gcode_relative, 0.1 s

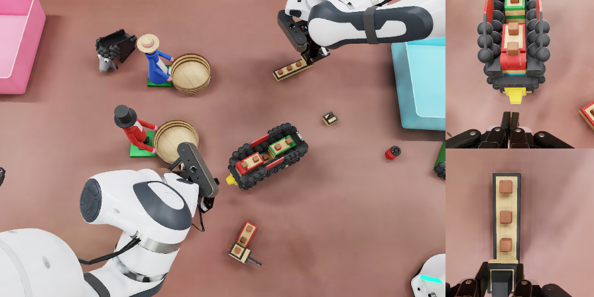R 631 -218 47, 0 -2 -100, 88 47 -1, 31. L 213 48 100, 31 -50 -81, -87 -49 -3, 1. Camera -4 -1 896, 36 3 -93, 3 -100 -2

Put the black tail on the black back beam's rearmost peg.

T1 G91 G1 X0.0 Y0.0 Z0.0 A0.0 B0.0 C0.0 S0.0
T2 G91 G1 X0.0 Y0.0 Z0.0 A0.0 B0.0 C0.0 S0.2
